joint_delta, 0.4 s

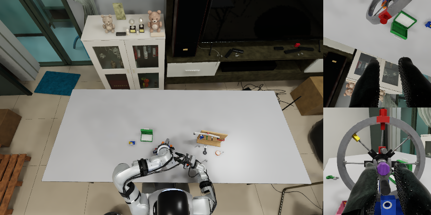R joints 3 -26 16 13 42 -22 60, 266 -54 134, 41 87 27, 91 -40 -7, 19. L joints -134 49 -95 -19 -15 16 -74, 277 28 310, 52 3 -85, -38 90 -20, 21. Camera 28 42 1169, 49 -1 -87, -1 -100 0

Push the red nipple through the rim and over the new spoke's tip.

R500500500500500500500499 L512523505494465548513495
